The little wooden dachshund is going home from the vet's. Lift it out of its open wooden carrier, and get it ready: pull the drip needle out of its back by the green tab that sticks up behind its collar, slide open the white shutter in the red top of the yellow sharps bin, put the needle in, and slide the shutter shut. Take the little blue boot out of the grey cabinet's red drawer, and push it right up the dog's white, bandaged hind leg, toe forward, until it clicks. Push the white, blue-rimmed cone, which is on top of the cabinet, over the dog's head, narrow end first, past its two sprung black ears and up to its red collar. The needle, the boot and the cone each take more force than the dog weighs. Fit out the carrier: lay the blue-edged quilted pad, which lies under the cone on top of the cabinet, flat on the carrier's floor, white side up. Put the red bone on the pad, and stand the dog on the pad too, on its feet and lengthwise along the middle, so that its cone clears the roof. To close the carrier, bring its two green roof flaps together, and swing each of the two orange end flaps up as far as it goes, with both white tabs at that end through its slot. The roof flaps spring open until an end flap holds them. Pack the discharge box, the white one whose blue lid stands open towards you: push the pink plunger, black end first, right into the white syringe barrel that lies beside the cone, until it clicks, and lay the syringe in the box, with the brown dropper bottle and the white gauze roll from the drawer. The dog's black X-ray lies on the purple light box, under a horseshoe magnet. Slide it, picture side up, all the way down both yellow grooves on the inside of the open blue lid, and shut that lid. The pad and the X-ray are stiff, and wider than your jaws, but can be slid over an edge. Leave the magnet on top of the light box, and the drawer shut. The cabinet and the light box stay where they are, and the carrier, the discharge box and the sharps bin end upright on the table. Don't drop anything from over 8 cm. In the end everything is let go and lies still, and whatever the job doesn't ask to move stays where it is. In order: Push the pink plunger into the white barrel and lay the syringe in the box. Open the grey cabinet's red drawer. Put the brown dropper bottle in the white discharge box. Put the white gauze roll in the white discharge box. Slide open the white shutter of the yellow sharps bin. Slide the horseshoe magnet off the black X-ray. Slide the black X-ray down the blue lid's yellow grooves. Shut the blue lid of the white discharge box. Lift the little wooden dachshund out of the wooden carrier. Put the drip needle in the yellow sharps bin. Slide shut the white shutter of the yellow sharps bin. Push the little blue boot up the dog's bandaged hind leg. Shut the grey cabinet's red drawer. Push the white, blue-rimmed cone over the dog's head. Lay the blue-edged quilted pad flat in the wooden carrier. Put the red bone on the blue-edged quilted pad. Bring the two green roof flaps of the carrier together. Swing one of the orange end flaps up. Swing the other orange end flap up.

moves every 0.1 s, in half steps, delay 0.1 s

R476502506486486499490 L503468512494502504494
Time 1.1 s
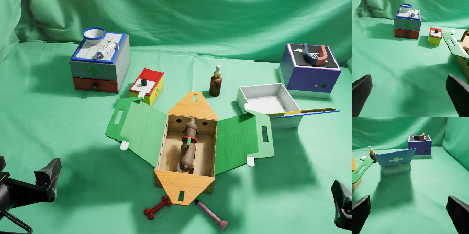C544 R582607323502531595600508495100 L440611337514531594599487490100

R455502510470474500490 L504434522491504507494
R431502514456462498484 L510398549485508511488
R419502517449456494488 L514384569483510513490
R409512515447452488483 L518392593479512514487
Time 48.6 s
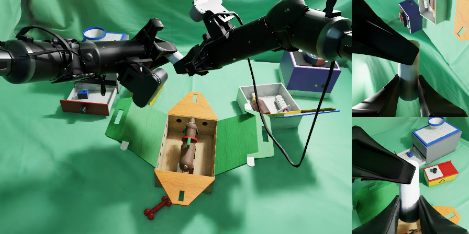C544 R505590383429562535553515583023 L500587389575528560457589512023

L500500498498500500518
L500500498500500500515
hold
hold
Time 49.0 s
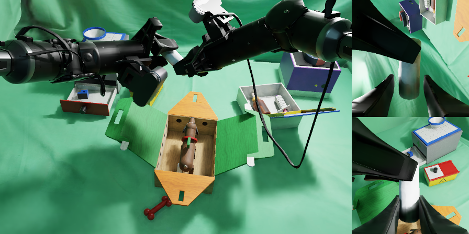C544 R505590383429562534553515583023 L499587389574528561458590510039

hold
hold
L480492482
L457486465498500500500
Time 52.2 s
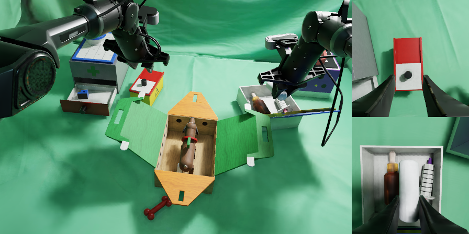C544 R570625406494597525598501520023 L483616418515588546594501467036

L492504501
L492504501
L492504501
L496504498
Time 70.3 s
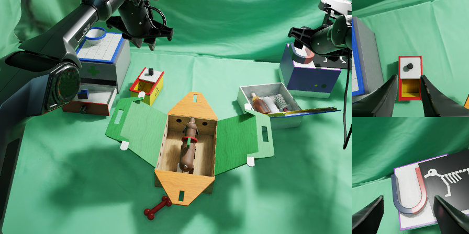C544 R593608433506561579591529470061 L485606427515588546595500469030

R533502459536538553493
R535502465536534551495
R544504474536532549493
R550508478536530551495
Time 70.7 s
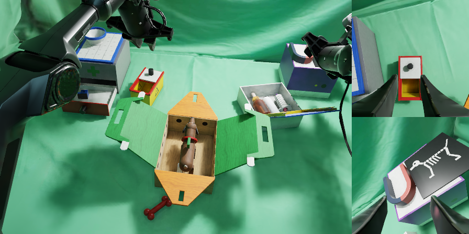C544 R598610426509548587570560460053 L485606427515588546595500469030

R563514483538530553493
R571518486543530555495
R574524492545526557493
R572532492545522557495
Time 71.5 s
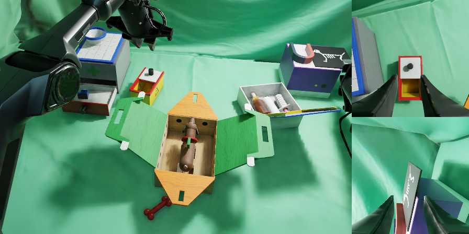C544 R618617423517510598509599488036 L485606427515588546595500469030

R525510510522502522500
R515502509511500509500
R506498505
R506500504
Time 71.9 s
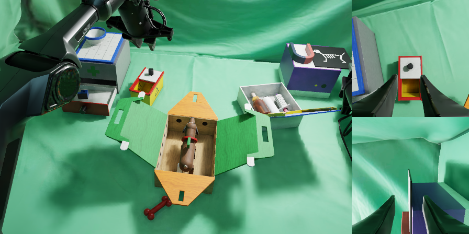C544 R620618424518503598499600497035 L485606427515588546595500469030

R508502521
R511502539
R512504543
R509510541
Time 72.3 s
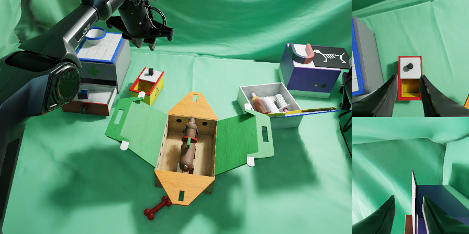C544 R622616429518500598500600500035 L485606427515588546595500469030

R504514526
R501516514
R498516506
R498514504
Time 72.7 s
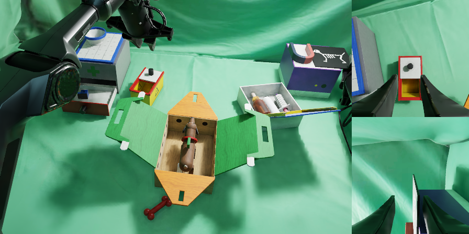C544 R623617431518501598499600500035 L485606427515588546595500469030

R498512504
R498512504
R498510502
R498508500
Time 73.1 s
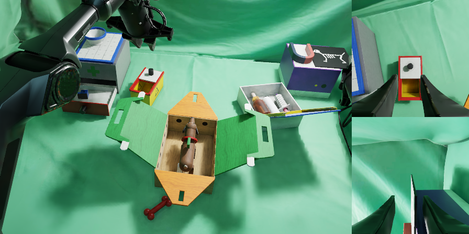C544 R623618432518502598499600498035 L485606427515588546595500469030

hold
hold
hold
R500500500500500500465
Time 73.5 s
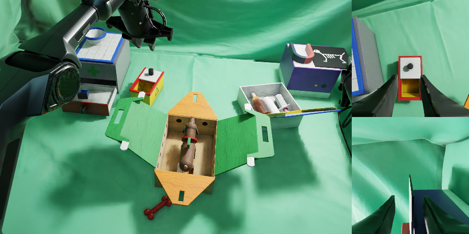C544 R623618432518503598499600497035 L485606427515588546595500469030

R500500500500500500465
R500500500500500500480
hold
hold
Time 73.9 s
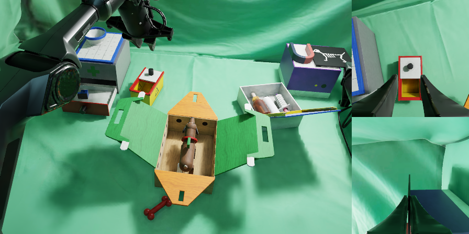C544 R623618432518503598499600497003 L485606427515588546595500469030

hold
R504474498
R510448495
R499428468492502501498
R487412439488502501498
R470416406482504499498
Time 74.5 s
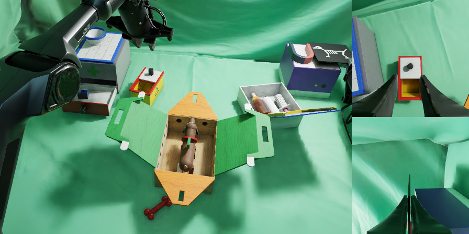C544 R622611428518508598498600492003 L485606426515588546595500469030

R459424389478504498498
R450436378474502496498
R444442376472502496498
R439450372470500496498
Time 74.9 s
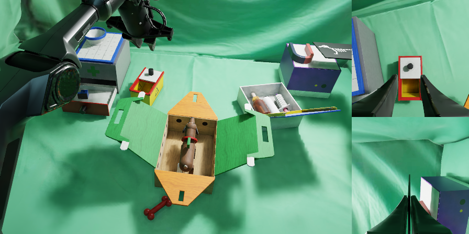C544 R615599409519521596500598478003 L485606426515588546595500469030

R437456373465498495498
R435464371466494497498
R433470369464490497498
R435474367464486499498
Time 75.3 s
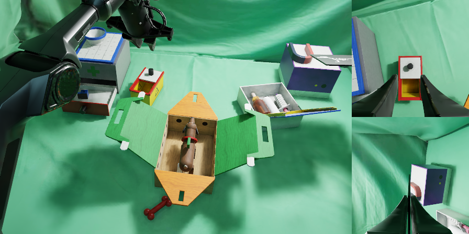C544 R605591388517538591503592461003 L485606426515588546595500469030

R435476365462484499498
R437478363460478503498
R435480363458474507498
R436488377461472511498
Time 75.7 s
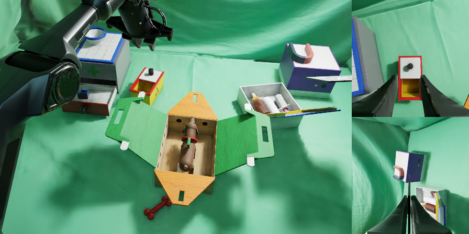C544 R594586366508557582508581442003 L485606426515588546595500469030

R447488392467474509498
R463506437478482506498
R472522472488488505498
R486520495496494504498
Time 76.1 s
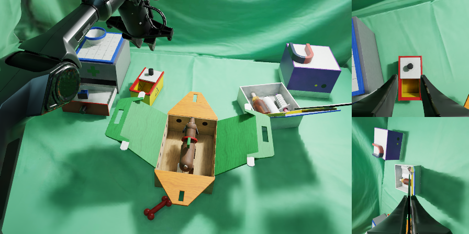C544 R588586353497569572513572431003 L485606426515588546595500469030

R492514499
R494504502
R496502502
hold
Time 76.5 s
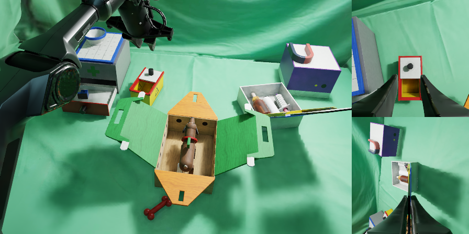C544 R587587352496570571514571431003 L485606426515588546595500469030

hold
hold
hold
hold
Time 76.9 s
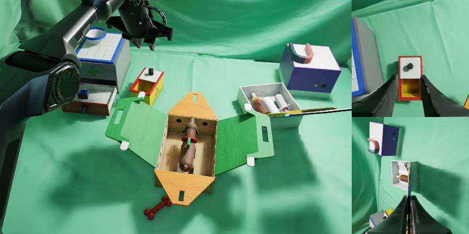C544 R586588352495570571513571431003 L485606426515588546595500469030

hold
hold
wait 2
R504504506
R507510511500500498498
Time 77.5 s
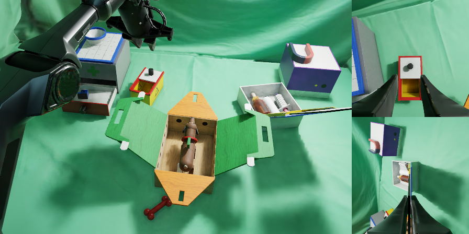C544 R586587353495569572513572432003 L485606426515588546595500469030

R505510512
R504508506
R502504502
hold
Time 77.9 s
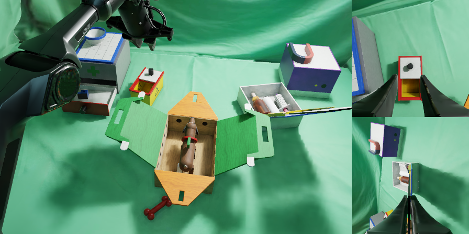C544 R587589354495569572513572432003 L485606426515588546595500469030

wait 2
R500506506
R501512512
R501516514
R497518512
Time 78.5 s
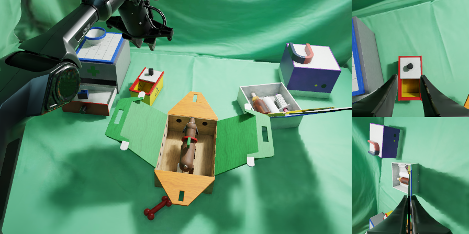C544 R588590355496570572513571431003 L485606426515588546595500469030

R495516512
R493518515
R493520519
R492522521
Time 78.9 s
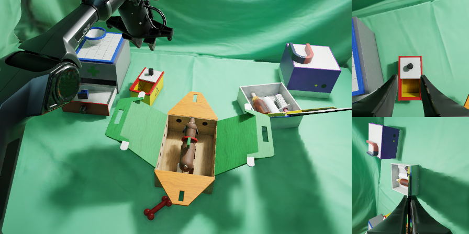C544 R587593358496569572514572432003 L485606426515588546595500469030

R492528527
R491534533
R491536535
R491538537
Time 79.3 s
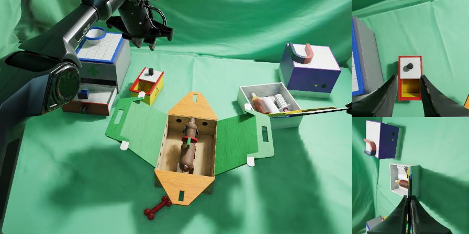C544 R586598363496570572514571431003 L485606426515588546595500469030

R491538535
R489538535
R489534533
R490534531
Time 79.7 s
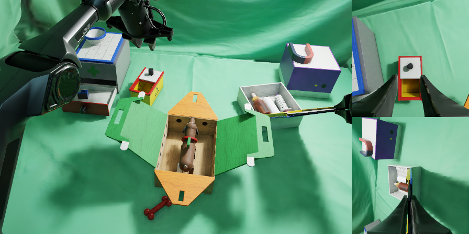C544 R585604369496570572514572431003 L485606426515588546595500469030

R494522521
R495512510
R496504502
R496502500
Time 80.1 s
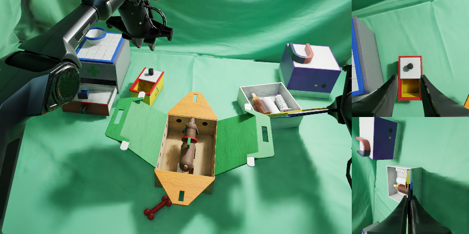C544 R585606371496569572514572432003 L485606426515588546595500469030

R496502500
R496502500
R496502500
R496502498
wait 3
R498500498500500502514
R498500498500500502512
R498500498500498502508
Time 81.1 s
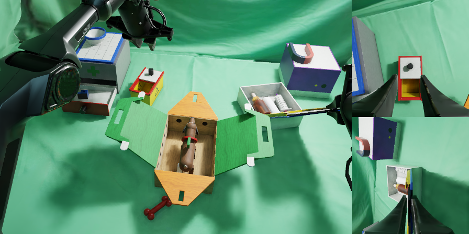C544 R584607372496569572512572432014 L485606426515588546595500469030

hold
hold
R504500500
hold
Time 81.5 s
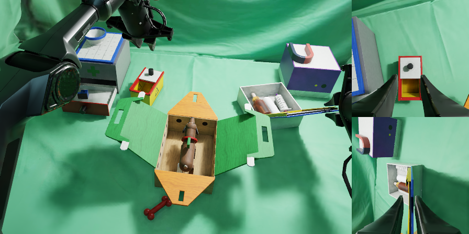C544 R584607372494569572513572432014 L485606426515588546595500469030

hold
R503500508496492506517
R501498514495484512517
R496506526497484512512
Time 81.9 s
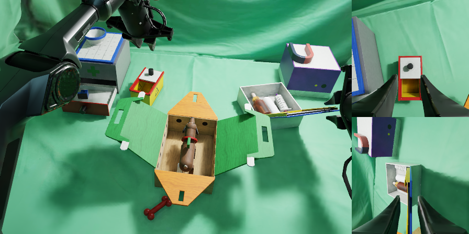C544 R584607372490571570514571431030 L485606426515588546595500469030

R491514535499488508500
R494512529500494504500
R499504516
R501496510
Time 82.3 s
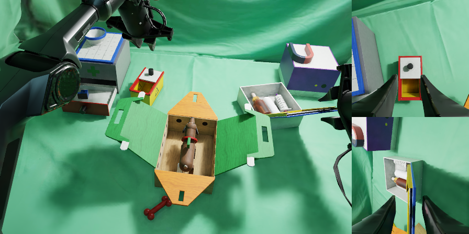C544 R583610375484571568515570431033 L485606426515588546595500469030

R503494508
R502494506
R502494506
R500496504
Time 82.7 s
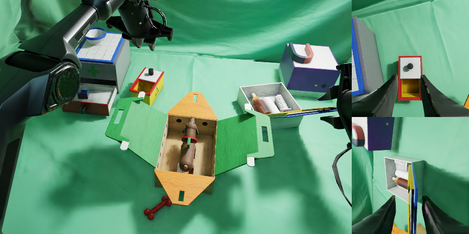C544 R583609376484571569515571431033 L485606426515588546595500469030

R500498504
hold
hold
hold
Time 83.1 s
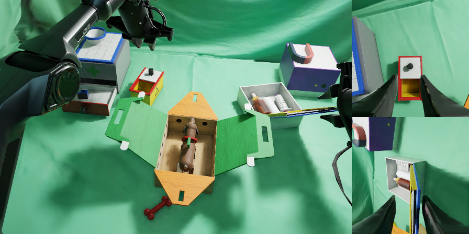C544 R583609376484570569515571431033 L485606426515588546595500469030

hold
R497488512496500500500
R494474525494500498500
R488462545484500497500
R483454562475500494500
R478456576471500492500
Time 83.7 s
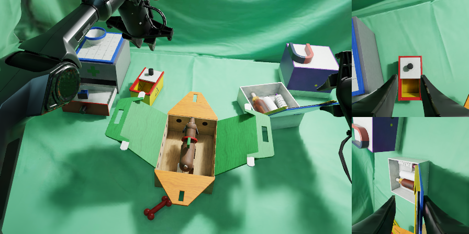C544 R582604383484576564515566426034 L485606426515588546595500469030

R476464580471500490500
R477478584475500492500
R477486588479500494500
R477500588486500495500
